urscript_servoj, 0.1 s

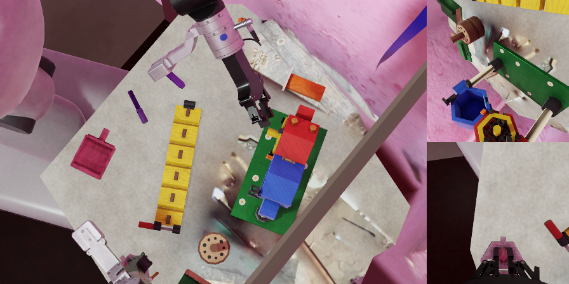R joints 94 59 -126 -95 5 -28 61, 301 -264 26, -29 18 -94, 52 85 1, 12. L joints -19 41 32 -116 72 -21 -40, 472 71 179, 66 -56 -50, 5 69 -72, 26. Camera 459 -202 1343, -5 17 -98, 96 29 0
servoj([1.6319, 1.0215, -2.1933, -1.6537, 0.0830, -0.4903, 1.0623]) # right
rq_move(212) # right
servoj([-0.3310, 0.7177, 0.5561, -2.0277, 1.2495, -0.3618, -0.6969]) # left
rq_move(161) # left

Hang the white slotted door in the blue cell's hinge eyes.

rq_move(255) # right
servoj([-0.2379, 0.6901, 0.4723, -2.0662, 1.1518, -0.2438, -0.7448]) # left
rq_move(158) # left
